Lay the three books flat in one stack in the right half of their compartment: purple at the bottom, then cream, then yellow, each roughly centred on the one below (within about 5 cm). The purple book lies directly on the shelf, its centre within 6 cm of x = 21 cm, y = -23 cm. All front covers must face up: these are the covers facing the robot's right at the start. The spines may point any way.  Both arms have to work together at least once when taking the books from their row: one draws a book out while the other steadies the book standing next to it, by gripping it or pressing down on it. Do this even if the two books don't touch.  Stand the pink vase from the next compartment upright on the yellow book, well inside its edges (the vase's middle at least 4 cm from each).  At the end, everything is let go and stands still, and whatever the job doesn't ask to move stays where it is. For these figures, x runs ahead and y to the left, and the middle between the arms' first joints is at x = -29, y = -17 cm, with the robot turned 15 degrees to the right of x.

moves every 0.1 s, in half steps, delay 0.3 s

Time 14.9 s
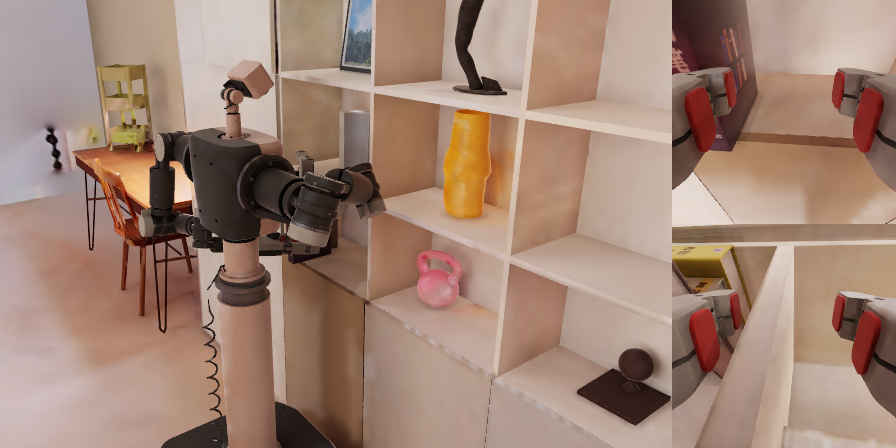C519 R470637778486511598501401512104e518603632 L473693740575524562563503422106e361668726

L448488568e420444576
L463496547500504503500
L482498524
L494500508
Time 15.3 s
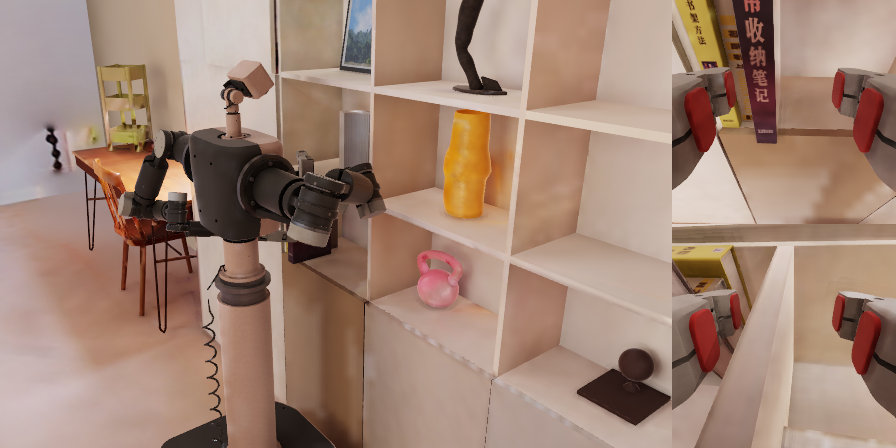C519 R470637778486511598501401512104e518603632 L456686748578525558559503419106e343660738

hold
hold
L515504511500500500487
L529506518500500500487
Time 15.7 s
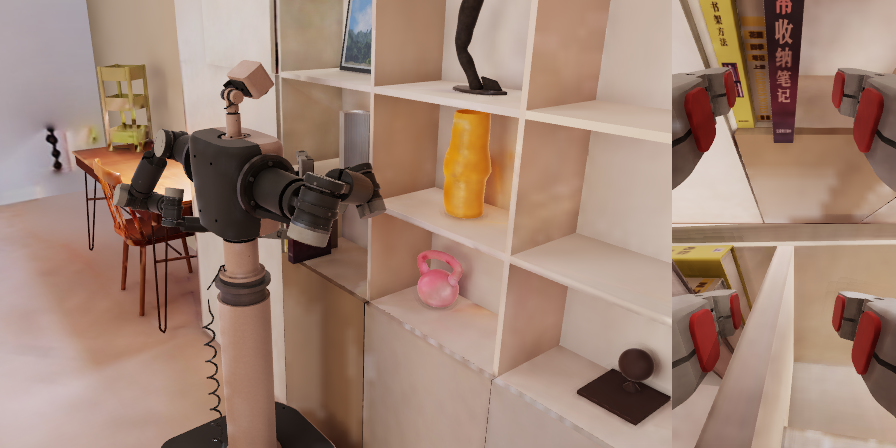C519 R470637778486511598501401512104e518603632 L452686753578526556558503418106e338656744

L539506528501500498486
L544508532501500498482e514506508
L539504528500500500490e507504500
L531504525500498500489
L515502513500498500482
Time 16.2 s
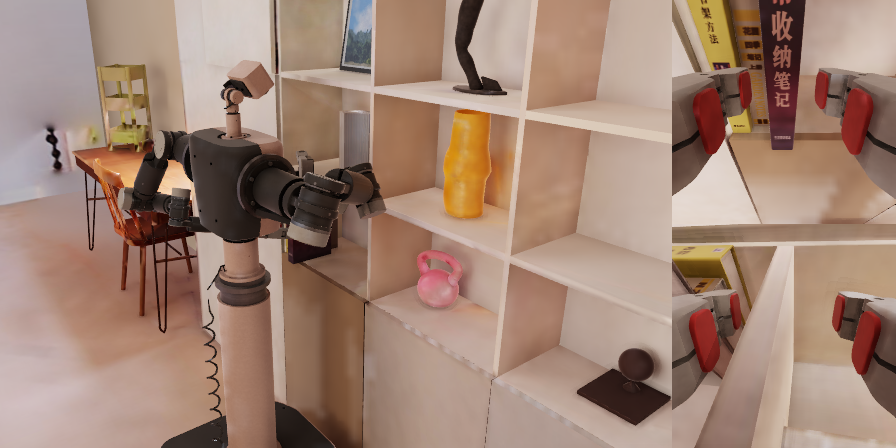C519 R470637778486511598501401512104e518603632 L458687756579526556557503418075e341657746

L505500504500500500485
L500500500500500500491
L497500500500500500486e482494484
L498500499500500500472e478492482
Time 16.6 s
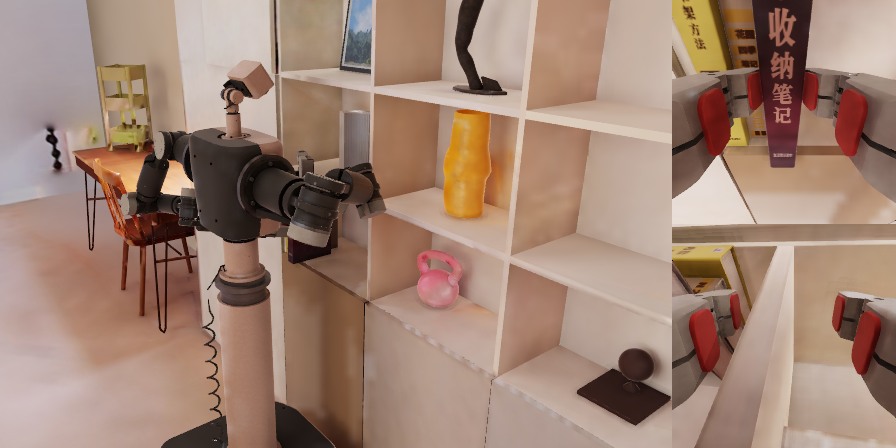C519 R470637778486511598501401512104e518603632 L463688760578526556558503418046e342658746

L497502500500500500468
L500500500500500500483
L498500499500500500494
L482498487
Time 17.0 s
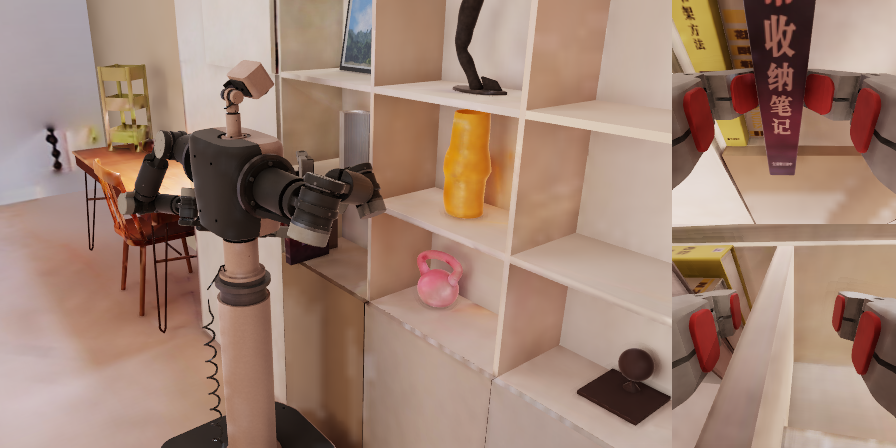C519 R470637778486511598501401512104e518603632 L463688760579526556557503418016e340657745

L468494477e460480471
L457496464e454476462
L447500457
L445502446
